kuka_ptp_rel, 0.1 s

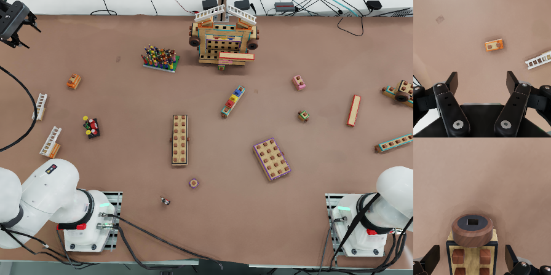R joints -40 3 -31 -163 1 159 -16, 89 -835 31, -6 10 -99, -84 -55 0, 88. L joints 57 7 -37 -110 -4 122 142, 582 707 308, 14 -8 -99, -85 50 -16, 70. Camera -49 58 1044, 33 1 -95, 1 -100 -1

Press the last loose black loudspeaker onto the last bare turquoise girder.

R: PTP_REL {A1 0.02, A2 0.02, A3 0.03, A4 -0.03, A5 0.08, A6 0.06, A7 -0.01}
R: GRIP(87.5)
L: GRIP(70.1)
